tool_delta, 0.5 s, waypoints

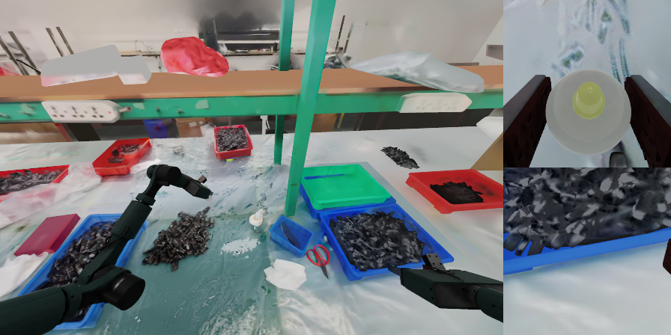R 427 508 203, 2 76 65, 100 0 -3, 86. L -213 571 569, 38 79 47, 78 -1 -62, 35. Base. Camera 645, -1 61 80, 100 1 0

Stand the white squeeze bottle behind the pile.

R499500500500498500500 L495499512500500500489 B500500500
